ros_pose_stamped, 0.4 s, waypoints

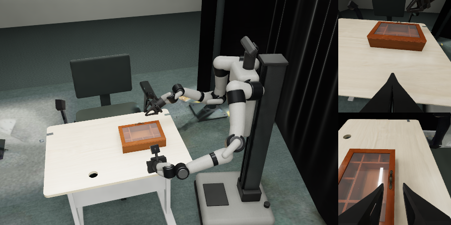R 583 -126 132, 82 20 -53, 23 -97 0, 36. L 550 257 98, 27 -90 -35, -95 -30 1, 0. Base. Camera 532 1515 1254, -5 -82 -56, -100 6 0
right_pose: {position: {x: 0.5830, y: -0.1263, z: 0.1317}, orientation: {x: -0.869, y: -0.104, z: -0.481, w: 0.055}}
right_gripper: {position: 0.0360}
left_pose: {position: {x: 0.5498, y: 0.2573, z: 0.0982}, orientation: {x: 0.664, y: -0.484, z: 0.455, w: 0.342}}
left_gripper: {position: 0.0000}
base: {forward: 0.0000, left: 0.0000, turn_left: 0.000}

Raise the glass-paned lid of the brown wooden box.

right_pose: {position: {x: 0.5829, y: -0.1266, z: 0.1318}, orientation: {x: -0.869, y: -0.104, z: -0.481, w: 0.054}}
right_gripper: {position: 0.0362}
left_pose: {position: {x: 0.5496, y: 0.2572, z: 0.0980}, orientation: {x: 0.664, y: -0.484, z: 0.455, w: 0.342}}
base: {forward: 0.0115, left: 0.0166, turn_left: -0.020}
